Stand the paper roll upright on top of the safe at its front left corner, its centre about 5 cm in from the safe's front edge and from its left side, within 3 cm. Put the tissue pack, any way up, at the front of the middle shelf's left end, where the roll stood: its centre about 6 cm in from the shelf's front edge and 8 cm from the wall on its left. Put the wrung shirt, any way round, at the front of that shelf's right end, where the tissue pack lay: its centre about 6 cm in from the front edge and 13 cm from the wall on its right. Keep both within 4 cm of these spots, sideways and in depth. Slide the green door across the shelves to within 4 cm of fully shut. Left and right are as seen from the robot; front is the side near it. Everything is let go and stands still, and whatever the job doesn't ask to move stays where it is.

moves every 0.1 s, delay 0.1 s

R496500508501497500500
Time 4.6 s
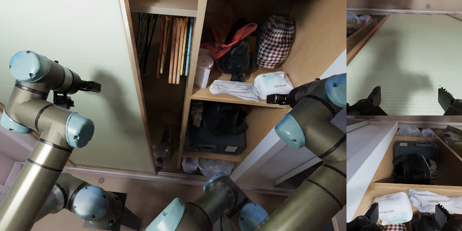C560 R606659361507587549400504508088 L425664375504588547400501507088

R484499528503488501500
R464499555505477502500
R440500576507467503500
R417503585508462504500
R400508581509461505500
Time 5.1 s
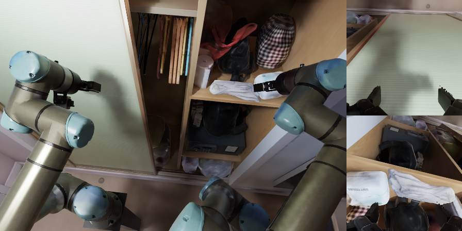C560 R590659382489583555403502477088 L425664375504588547400501507088

R395512567508464505500
R405513548506470505500
R434509528504480503500
R470504512502491502500
R493500503
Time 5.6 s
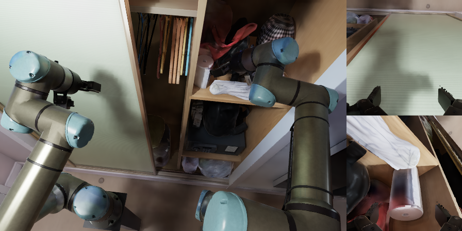C560 R551664406458576550424500435088 L425664375504588547400501507088

hold
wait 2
R498503503
R496506506
R495509508
R495510509
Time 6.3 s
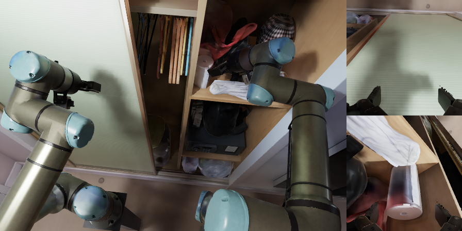C560 R549665407457575550424500435087 L425664375504588547400501507088

R494511509
R494511509
R494511508
R494511508
R496508505
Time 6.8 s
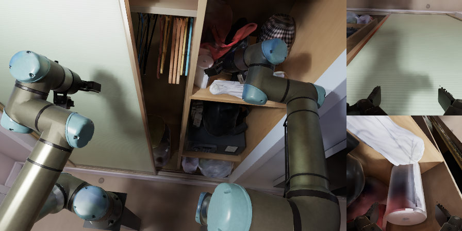C560 R547669411457575550424500435087 L425664375504588547400501507088

R496507504
R496507504
R495508505
R496508505
R497507504
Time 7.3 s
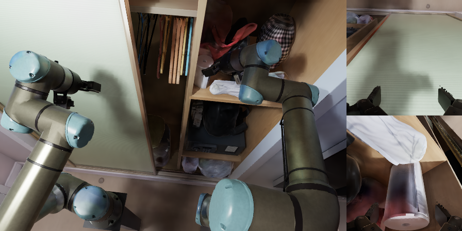C560 R545672414457575550424500435087 L425664375504588547400501507088

R497507504
R497506503
R498505502
R498504502
R498504502
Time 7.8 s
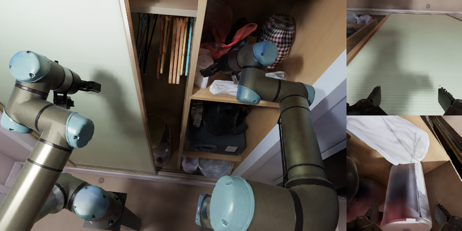C560 R544675415457575550424500435087 L425664375504588547400501507088

R498505502
R498505502
R498504502
R498504502
R499503502
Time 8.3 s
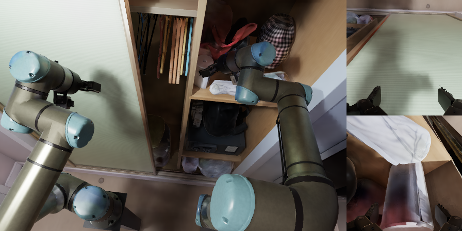C560 R543676416457575550424500435087 L425664374504588547400501507088

R499503501
R499502501
R499502501
R499503501
R499503501
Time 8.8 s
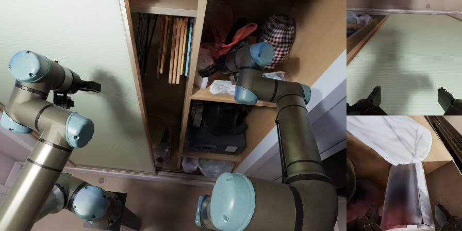C560 R542677417457575550424500435087 L425664374504588547400501507088

R498503501
R498503502
R498503502
R499503502
R499502501
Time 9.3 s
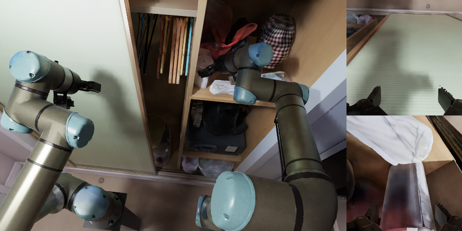C560 R542678417457575550424500435087 L425664374504588547400501507088

R499502501500500500460
R499502501500500500460
R500502500500500500460
R500502500499500500460
R500502500499500500460
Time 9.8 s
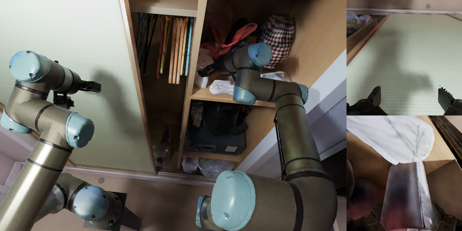C560 R541678418457575550424500435078 L425664374504588547400501507088

R500502500499500500460
R500502499
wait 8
R500499496
R500496493
R499492490
R499488490
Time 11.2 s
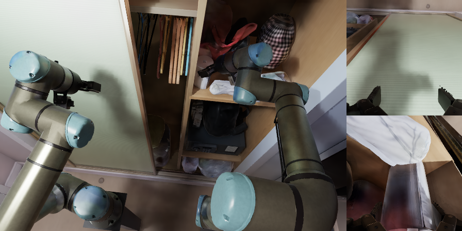C560 R541678416457576549424499435078 L424664374504588547400501507088

R499487491
R500486492
R500484494
R500483494
R500483495
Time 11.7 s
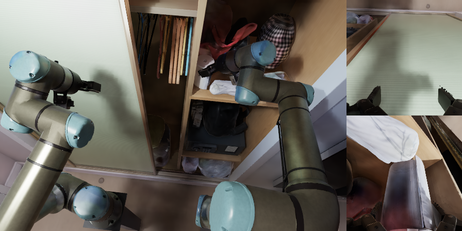C560 R541672412457576549424499435078 L424664374504588547400501507088

R500484495
R500484496
R500484495
R501484495
R501484494
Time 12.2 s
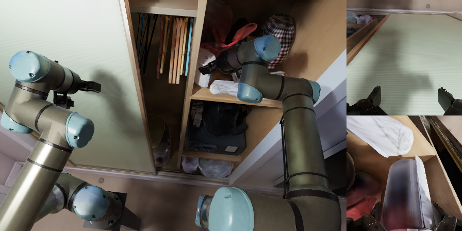C560 R541666410457576549424499435078 L424664374504588547400501507088

R501484494
R502484493
R503485493
R503485492
R503486492
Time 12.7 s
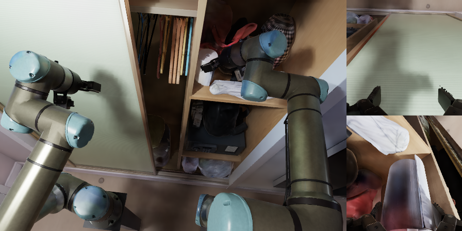C560 R542660407457576549424499435078 L424664374504588547400501507088

R503485492
R503487492
R503487492
R502492495
R501495498
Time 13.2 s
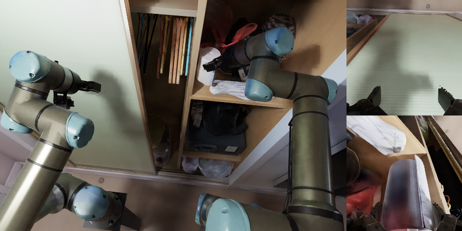C560 R543655404457576549424499435078 L425664374504588547400501507088

hold
hold
R502498495501502499490
R506498481500508499490
R512499461500516499490
R516500445501523500490
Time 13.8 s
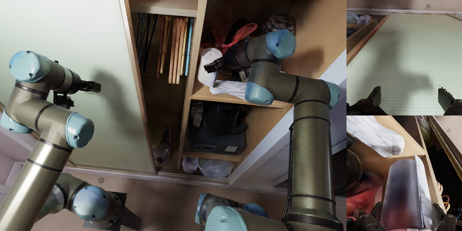C560 R544654399461576552420500439078 L425664374504588547400501507088

R519504437503526500490
R520508436504528501490
R520512442504526502490
R517512454504522502490
R512509471503514502490
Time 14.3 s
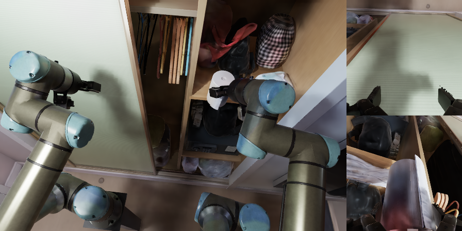C560 R553656372484572567403501476078 L425664374504588547400501507088

R505505487502507501490
R501502497
hold
hold
hold
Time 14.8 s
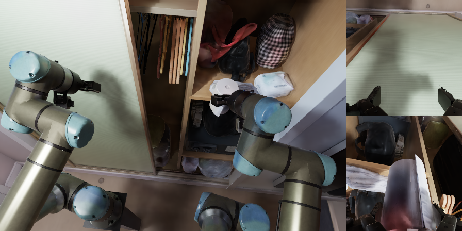C560 R555658367489571570401500485078 L425664374504588547400501507088

R501513504498500500490
R502545513493500500490
R500589521487500500490
R496628518481500499490
R490650502478500498490
R487653481477500497490
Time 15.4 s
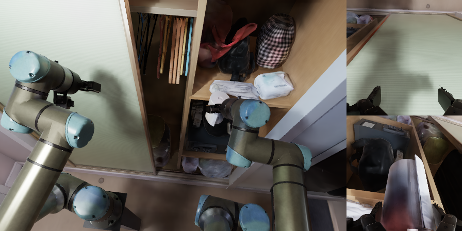C560 R554693373490582557401498485078 L425664374504588547400501507088

R486638464479499496490
R489608458483499495490
R493568467489499496490
R497529483495500498490
R500507496
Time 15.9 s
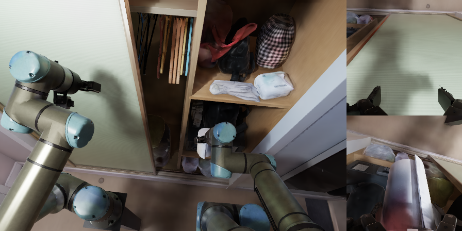C560 R549743359495594532401500485078 L425664374504588547400501507088

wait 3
R500500502
R500502508501500500490
R500503518502500500490
R501506527503500501490
R501509536504501501490
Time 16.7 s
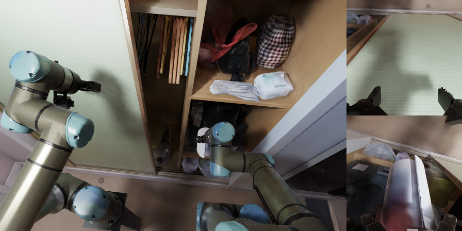C560 R550745362495594533401500485078 L425664374504588547400501507088

R502514542505501501490
R502519547506501500490
R503525550506500501490
R502531552506501501490
R502538552506501501490
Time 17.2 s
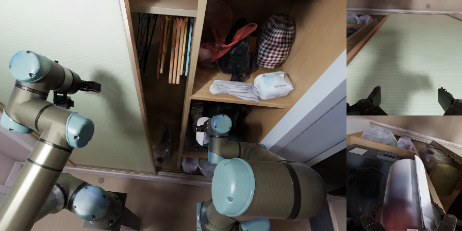C560 R551753383494591541401500486078 L425664374504588547400501507088

R502544549507501501490
R503550545507500501490
R503555540507500501490
R502558534507501501490
R502561526507501501490
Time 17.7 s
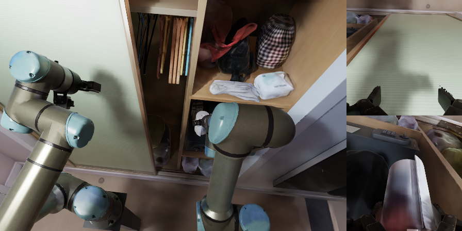C560 R552775404493586551401500487078 L425664374504588547400501507088

R501561518507501501490
R501561511506500501490
R500557505506500501490
R500553499505500501490
R499547495505500501490
